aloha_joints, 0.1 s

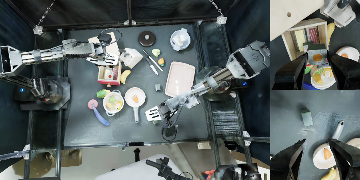R joints 24 4 21 0 49 -77, -169 -101 107, -11 22 -97, -20 95 24, 40. L joints 14 -3 20 3 62 -63, 96 116 157, 10 -18 -98, -26 -95 15, 34. Camera -235 -3 981, 23 -1 -97, -6 -100 -1
[0.250, -0.055, 0.351, 0.053, 1.081, -1.094, 0.56, 0.421, 0.067, 0.370, -0.002, 0.864, -1.347, 0.67]

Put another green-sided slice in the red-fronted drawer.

[0.294, 0.071, 0.263, 0.070, 1.227, -1.157, 0.01, 0.488, 0.234, 0.191, -0.007, 1.092, -1.395, 0.67]
